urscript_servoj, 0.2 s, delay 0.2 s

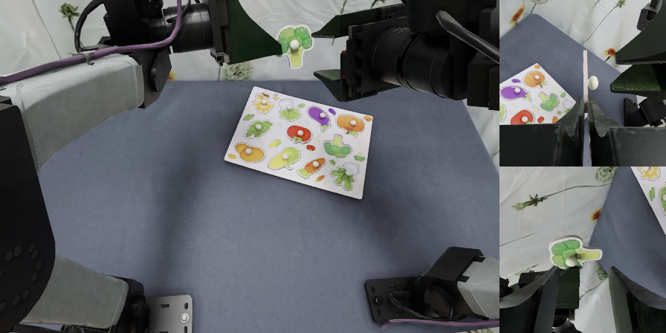R joints 35 65 65 -37 18 102, 305 -64 279, 81 18 -56, -55 -14 -83, 47. L joints -13 91 58 32 67 -32, 339 5 268, 19 -98 -1, -82 -16 55, 3. Camera -25 77 565, 48 -7 -88, -8 -100 4
servoj([0.6140, 1.1407, 1.1420, -0.6399, 0.3220, 1.7843]) # right
rq_move(116) # right
servoj([-0.2202, 1.5818, 1.0099, 0.5501, 1.1610, -0.5654]) # left
rq_move(246) # left

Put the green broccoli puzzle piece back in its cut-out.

servoj([0.6977, 1.2373, 1.2060, -0.6155, 0.4299, 1.8677]) # right
rq_move(255) # left
